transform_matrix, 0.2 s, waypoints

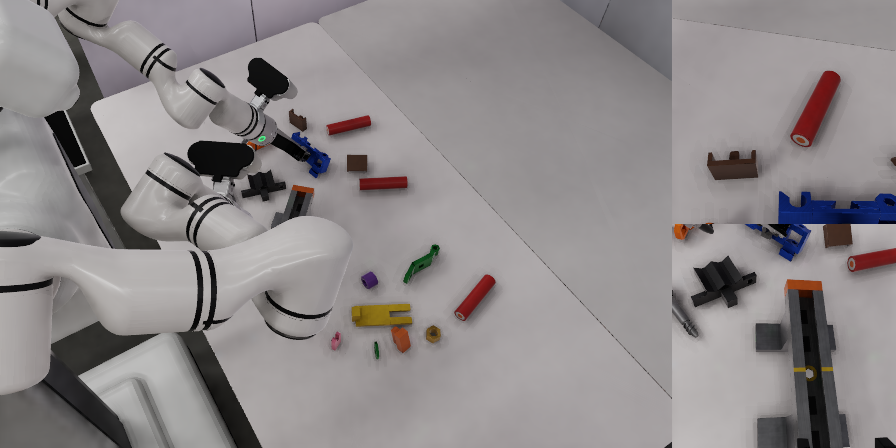R 289 -38 127, 41 16 -90, 68 -71 18, 50. L 463 194 41, 56 11 -82, 20 -98 1, 22. Camera 115 -540 935, 29 50 -82, 86 -51 0
right matrix: 0.606 0.684 0.406 0.289 0.690 -0.706 0.160 -0.038 0.396 0.183 -0.900 0.127; gripper: 0.050
left matrix: 0.801 0.205 0.562 0.463 0.172 -0.979 0.112 0.194 0.573 0.007 -0.819 0.041; gripper: 0.022

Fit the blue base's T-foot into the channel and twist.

right matrix: 0.607 0.684 0.405 0.289 0.690 -0.706 0.159 -0.037 0.395 0.183 -0.900 0.128; gripper: 0.049
left matrix: 0.809 0.202 0.551 0.463 0.168 -0.979 0.113 0.192 0.563 0.001 -0.827 0.037; gripper: 0.014
